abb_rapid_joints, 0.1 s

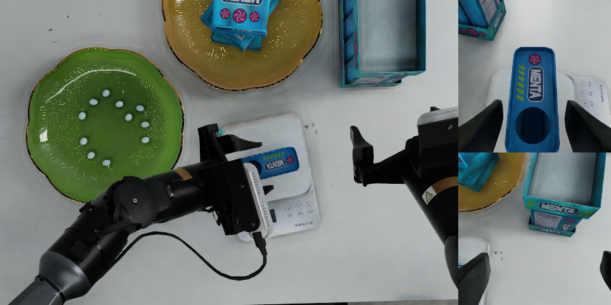R joints 10 72 -40 3 22 -3, 317 -232 155, 61 13 -78, 20 -98 -1, 99. L joints -38 101 -56 -76 28 101, 267 -53 109, 16 -70 -69, -98 -22 0, 55. Camera 288 -29 805, 0 2 -100, -4 -100 -2
T_ROB_R: MoveAbsJ [10.5,71.8,-39.7,2.8,22.1,-3.3], vmax, fine, tool0;
T_ROB_R: g_MoveTo 99.1;
T_ROB_L: MoveAbsJ [-37.8,101.0,-56.3,-75.6,28.4,101.1], vmax, fine, tool0;
T_ROB_L: g_MoveTo 54.6;

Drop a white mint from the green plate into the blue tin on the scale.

T_ROB_R: g_MoveTo 99.8;
T_ROB_L: MoveAbsJ [-34.5,94.4,-54.1,-68.2,32.5,94.9], vmax, fine, tool0;
T_ROB_L: g_MoveTo 55.6;
